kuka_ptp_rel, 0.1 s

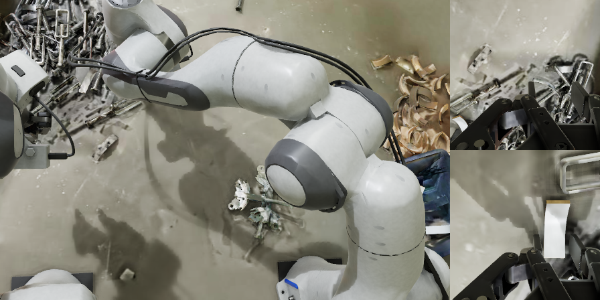R joints 29 47 13 -87 -13 132 23, 545 140 16, -2 -1 -100, -38 93 0, 35. L joints 8 -34 -3 -162 -3 128 6, 335 337 202, 0 0 -100, 0 100 0, 44. Camera 111 122 1046, 21 -20 -96, -5 -98 20

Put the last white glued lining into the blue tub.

R: PTP_REL {A1 0.05, A2 -0.06, A3 -0.07, A4 -0.10, A5 0.06, A6 0.06, A7 -0.02}
R: GRIP(35.5)
L: GRIP(43.1)
